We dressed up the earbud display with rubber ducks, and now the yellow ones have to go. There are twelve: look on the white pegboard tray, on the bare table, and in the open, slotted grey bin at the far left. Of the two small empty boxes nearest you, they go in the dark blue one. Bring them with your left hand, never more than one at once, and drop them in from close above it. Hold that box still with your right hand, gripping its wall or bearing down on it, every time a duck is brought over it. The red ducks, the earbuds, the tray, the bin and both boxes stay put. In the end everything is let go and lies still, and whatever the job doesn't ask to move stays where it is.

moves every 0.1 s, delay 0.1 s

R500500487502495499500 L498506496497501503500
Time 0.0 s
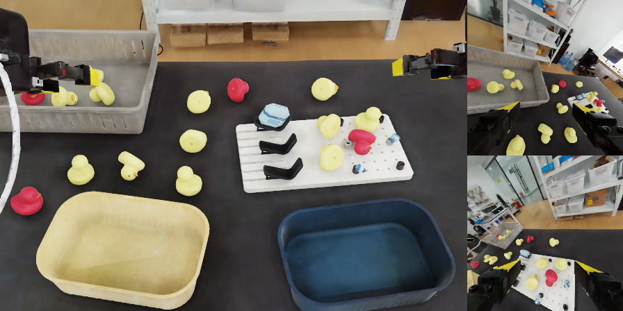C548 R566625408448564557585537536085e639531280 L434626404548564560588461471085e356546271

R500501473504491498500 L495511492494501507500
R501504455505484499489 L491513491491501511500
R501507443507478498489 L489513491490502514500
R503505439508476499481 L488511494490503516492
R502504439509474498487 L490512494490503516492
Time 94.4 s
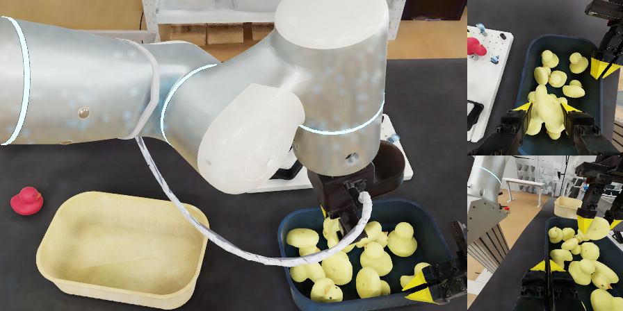C548 R555660331423564496486490599005e667546260 L534653352517598505526501404050e422537299

L498504500
L498503501
L498503501
L499503501
L499503500
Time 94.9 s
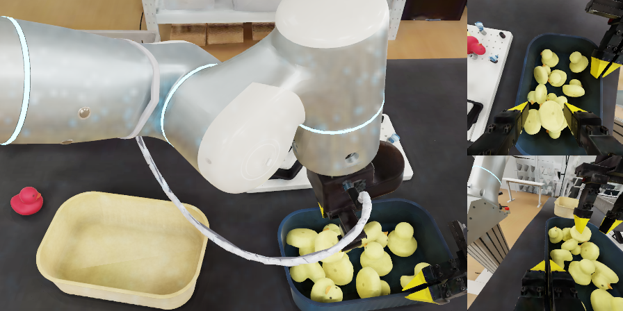C548 R555660331423564496486490599005e667546260 L533653352516599505526500403057e422537299

L499502500
hold
hold
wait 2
L502490507501498499500
L505479514501496499500
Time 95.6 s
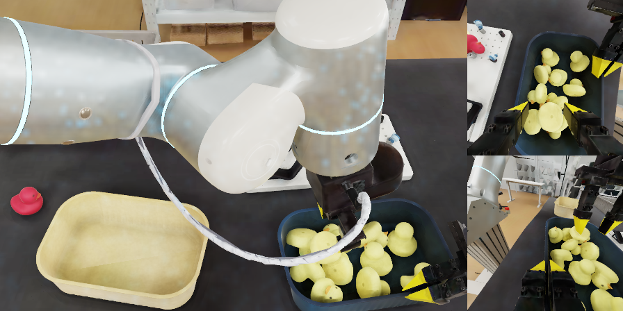C548 R555660331423564496486490599005e667546260 L533653352516599504527500404057e422538299

L513471534503490497500
L522468551505484495500
L525475560506480495509
L526484563506478495509
L528490564506477495511
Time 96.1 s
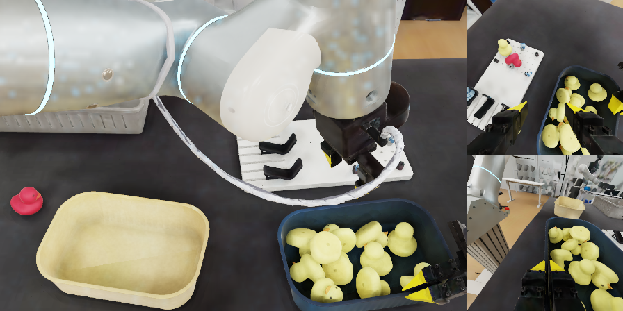C548 R555660331423564496486490599005e667546260 L540642372520597513551501414063e428539300

L528493564506477495507
L529497564506478495500
L529500564506478495500
L528506560506480496500
L527512556506483497500
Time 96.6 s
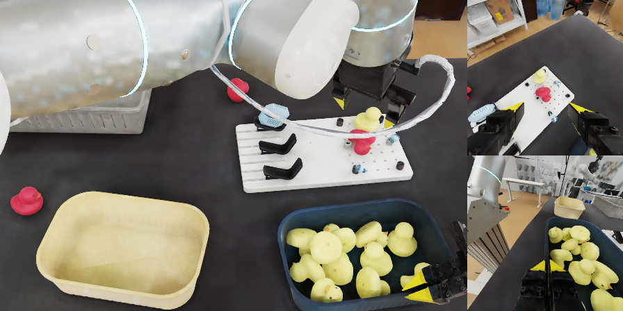C548 R555660331423564496486490599005e667546260 L551640403520593530583500444071e446550305

L522518540504489498500
L515522527502495499500
L507517513
L502508506
hold
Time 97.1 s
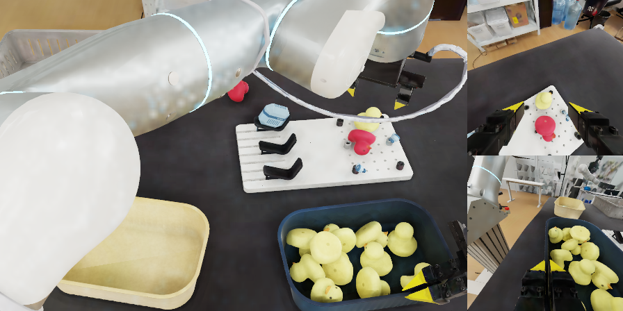C548 R555660331423564496486490599005e667546260 L558646418518592536590500456071e459565309

L501498501
hold
hold
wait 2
L504514505
L507528511
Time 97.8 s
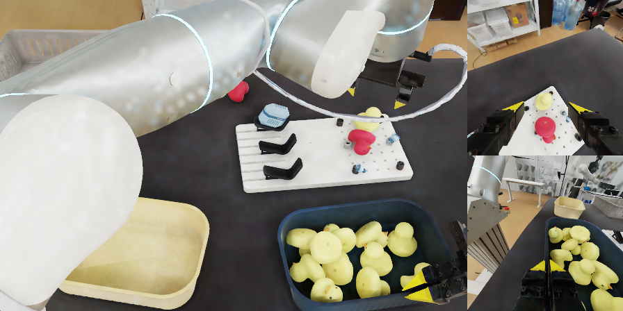C548 R555660331423564496486490599005e667546260 L559646419518591537590500456071e460567309

L507537512
L506538511
L505528509
L503521507
L501511504500499500460
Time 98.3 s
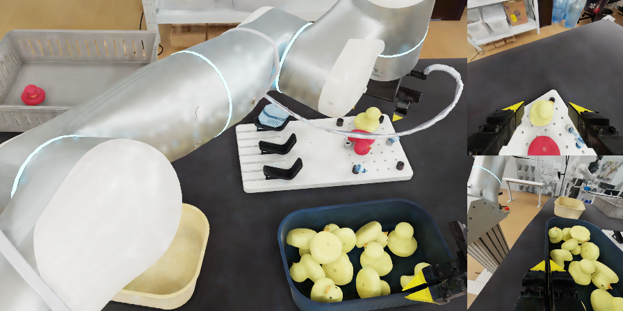C548 R555660331423564496486490599005e667546260 L562659424518591536590500456071e465579312

L500505502500499500460
L500501501500500500460
L499500501500500500462
L499501500500500500470
L500501500500500500470
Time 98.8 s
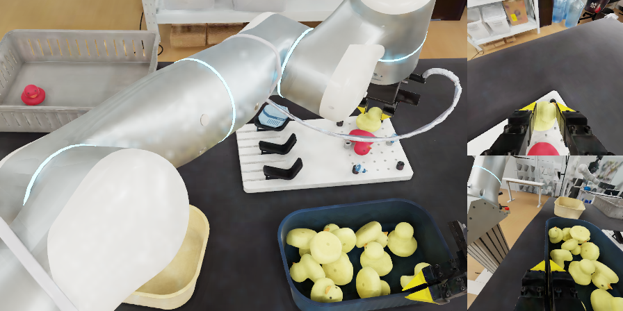C548 R555660331423564496486490599005e667546260 L562661424517591536590500456029e466581312

L500501500500500500473
L500500500500500500473
L500500500500500500473
L499489500
L499477499
L498467495
L497460491
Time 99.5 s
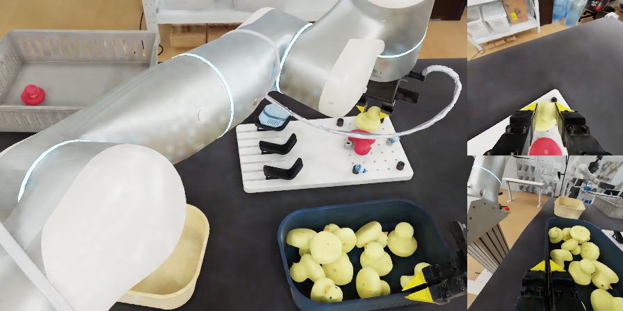C548 R555660331423564496486490599005e667546260 L561659424517592536590501456028e465579311

L498471493
L500483498
L502493499
L502497498
L502496499
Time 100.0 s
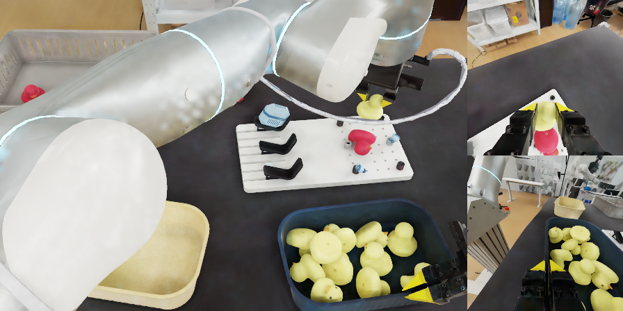C548 R555660331423564496486490599005e667546260 L560651422517592536590501456028e462572310

L502496500
L501497501
L501498501
hold
hold
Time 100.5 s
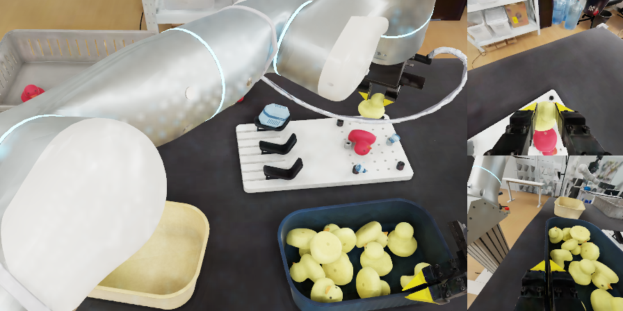C548 R555660331423564496486490599005e667546260 L560650422517591536590500456028e462571310

hold
hold
L500493489499500501490
L499486479
L499481461497501502490
L497480447495502502490
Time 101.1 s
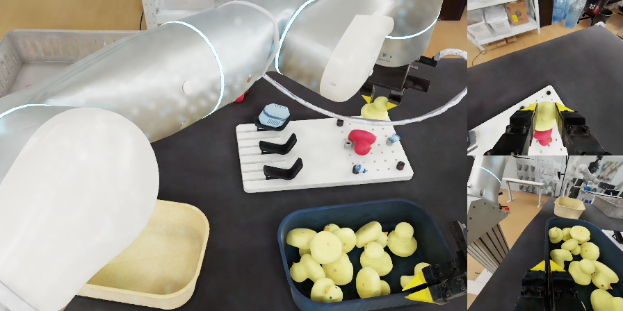C548 R555660331423564496486490599005e667546260 L560648416516592535590500456028e461566308

L496482437494503503490
L496485433494503504490
L497489432494503504490
L498492431494503504490
L497497431494502504490
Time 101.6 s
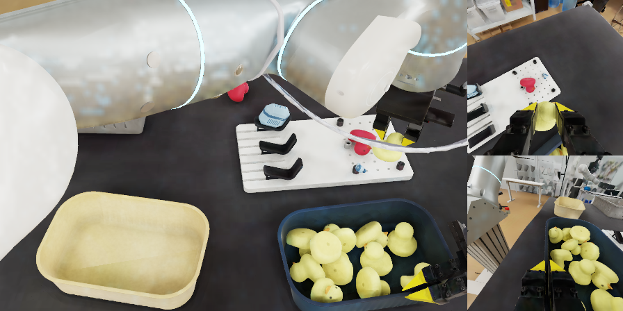C548 R555660331423564496486490599005e667546260 L559643386512596524589500454028e455547299

L497501431494502503490
L497510439494503503490
L497518447495503503490
L498521468497501502490
L498520483
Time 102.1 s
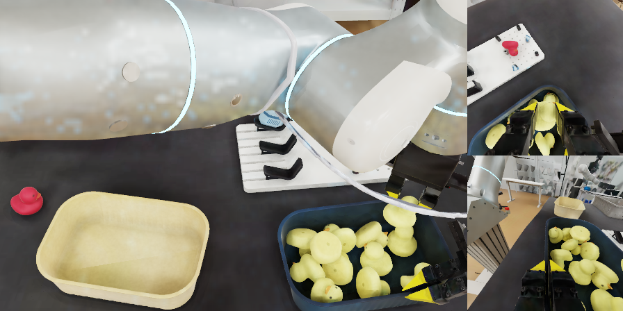C548 R555660331423564496486490599005e667546260 L559647358508598515587500451028e452537292

L498512495500500500515
L497506498500500501515
L496503500499500501512
L497502501
L498502501
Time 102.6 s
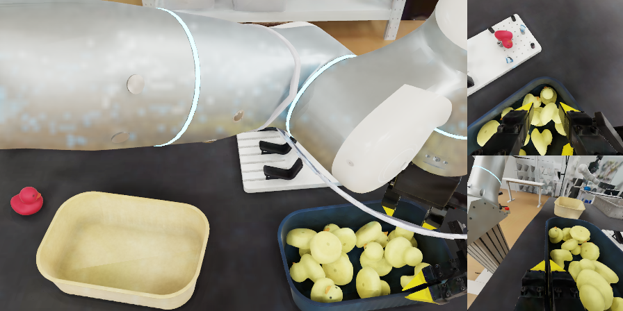C548 R555660331423564496486490599005e667546260 L559650355508599515587500451041e453537292

L498502501
L498502501
L498502501
L498502501
L499502501
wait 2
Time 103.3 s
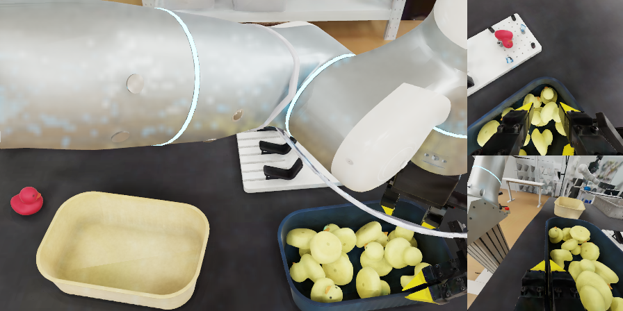C548 R555660331423564496486490599005e667546260 L559650356508599514587500451041e452537292

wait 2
R500500500500500500522 L498489500
R500500500500500500522 L497478500
R500500500500500500516 L491460503
L487448505
R503490500 L477444508
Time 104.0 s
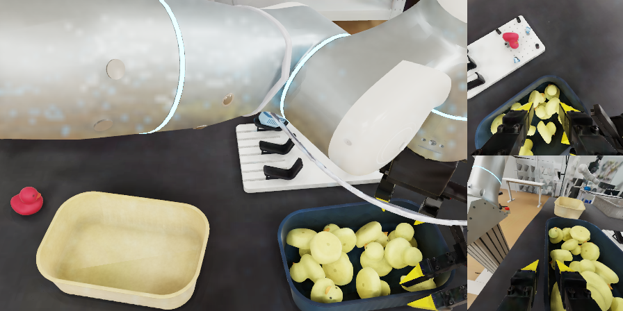C548 R555660331423564496486490599025e667545258 L555643356506599513587501451041e449534290

R506481500 L468445509
R514462505502501500506 L463453509
R519448507503501500506 L461459509
R526437511504501500508 L468471507
R529434512504501500506 L474479506
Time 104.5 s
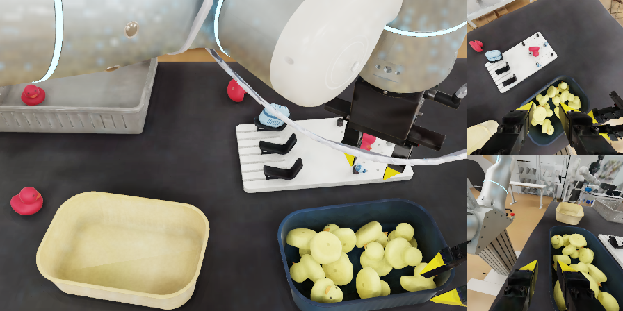C548 R560647328423564493485493599031e668542246 L540623359507599514587501450041e435525283

R525445513504502500506 L486489503
R520457512504503500500 L494495501
R510477506 L498498500
R504489505
R500496502
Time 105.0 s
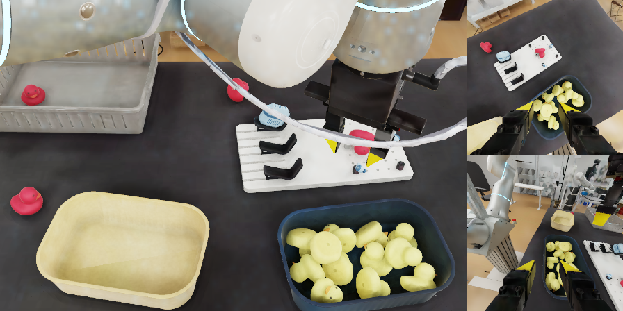C548 R569629331423564496486490599038e667539229 L535620360508599514587500451041e430523281

R500497501
R500497501
R500498501
R500498501
hold
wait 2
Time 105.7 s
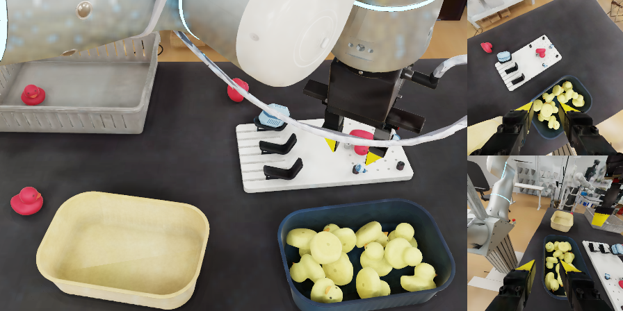C548 R569628331423564496486489598038e667539228 L535619360508599514587500451041e430523281

hold
hold
hold
hold
hold
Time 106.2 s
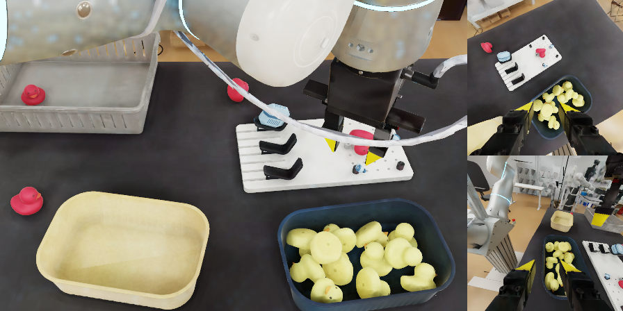C548 R569628331423564496486489598038e667539228 L535619360508599514587500451041e430523281

hold
hold
hold
hold
hold
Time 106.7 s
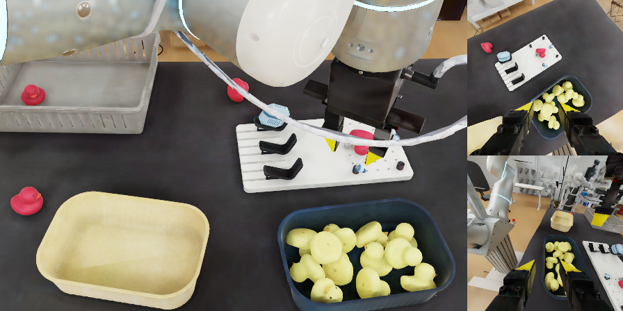C548 R569628331423564496486489598038e667539228 L535619360508599514587500451041e430523281

hold
